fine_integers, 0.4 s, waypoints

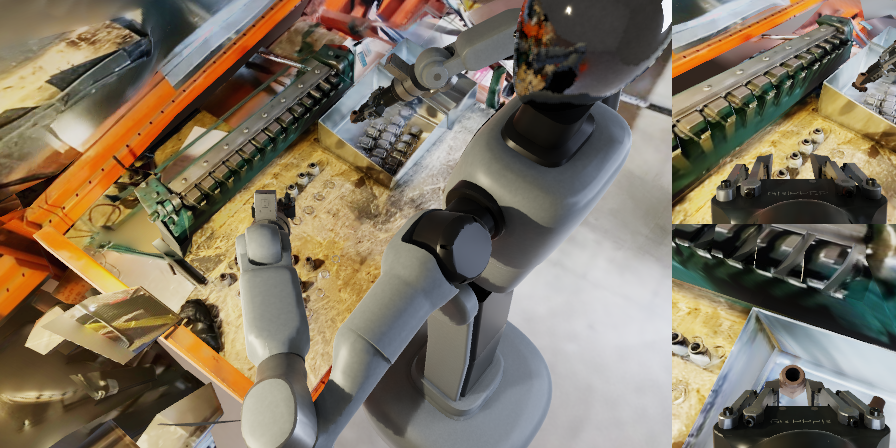R 523 -196 113, 57 29 -77, 45 -89 0, 26. L 428 190 240, 57 -59 -58, -72 -69 0, 40. Camera -148 619 1277, 35 -38 -86, -74 -67 0
52262,-19561,11321,-27392,-6471,-9960,2583,42778,19048,24018,23078,-9851,11988,3963

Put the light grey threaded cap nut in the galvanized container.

55225,-23100,7264,-27746,-5575,-10090,0,42778,19051,24016,23078,-9844,11987,3984
